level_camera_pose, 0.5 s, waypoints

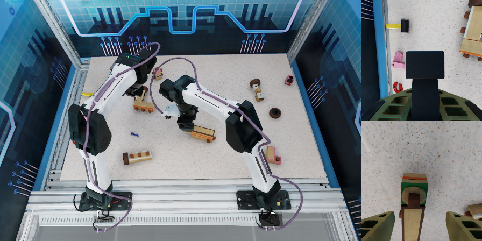R 24 837 467, 16 99 3, 20 -6 98, 53. L -242 739 559, -50 82 29, 85 52 0, 13. Camera 933, -2 87 49, 100 2 0
R506709367516599503520494598053 L439685390450582529585552500013

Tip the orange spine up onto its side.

R511711363525597493529500596053 L439686390450582528585552500000
